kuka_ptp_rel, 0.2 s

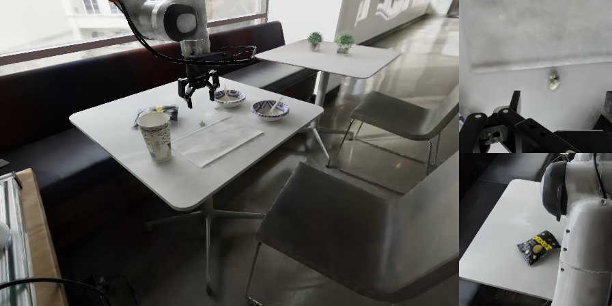R joints 15 36 -1 -100 -1 137 -75, 649 160 84, 2 -3 -100, -100 1 -2, 89. Camera 222 -534 442, 51 64 -57, 78 -63 -1

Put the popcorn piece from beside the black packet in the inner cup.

PTP_REL {A1 0.28, A2 0.04, A3 -0.28, A4 0.11, A5 0.23, A6 -0.14, A7 -0.34}
